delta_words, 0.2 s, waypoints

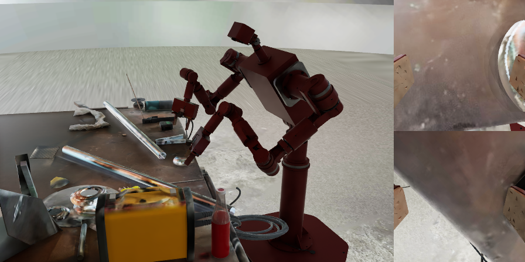R -90 769 2201, -24 97 -8, -84 -17 51, 74. L -42 747 1691, -57 82 -2, -2 0 100, 74. Camera 812, 0 34 94, 100 0 0

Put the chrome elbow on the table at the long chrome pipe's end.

R right 0 L up 2 away 2 tipaway 0
